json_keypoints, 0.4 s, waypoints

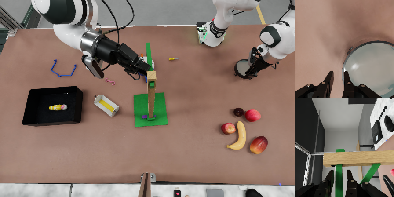R 582 13 545, 49 87 -2, -1 -1 -100, 28. L 341 697 77, 2 -4 -100, -92 38 -4, 23. Camera 819 26 939, -33 -2 -94, 0 100 -2
{"right": {"points": [522.5, -91.2, 547.1, 582.0, 13.4, 568.9, 581.6, 12.7, 521.1]}, "left": {"points": [337.7, 701.5, 197.1, 320.7, 704.9, 76.4, 360.5, 688.5, 78.0]}}

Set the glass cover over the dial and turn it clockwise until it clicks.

{"right": {"points": [501.5, -129.0, 556.6, 560.3, -22.4, 569.2, 558.9, -26.9, 521.2]}, "left": {"points": [338.8, 704.6, 168.0, 318.6, 712.4, 48.1, 357.9, 696.0, 48.0]}}
